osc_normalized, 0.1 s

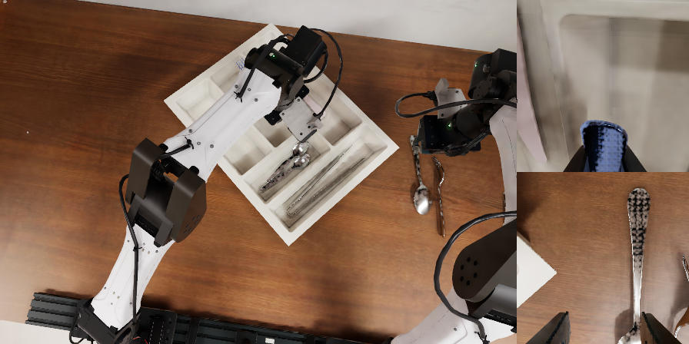R 438 -306 99, 7 5 -100, 12 -99 -4, 37. L 499 5 70, 29 -3 -96, -73 64 -24, 15. Camera 152 6 747, 26 4 -96, 15 -99 0

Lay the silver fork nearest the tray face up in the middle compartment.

[0.012, -0.014, -0.006, -0.012, 0.013, 0.005, 0.18, 0.003, -0.001, -0.016, 0.000, 0.000, 0.000, 1.00]
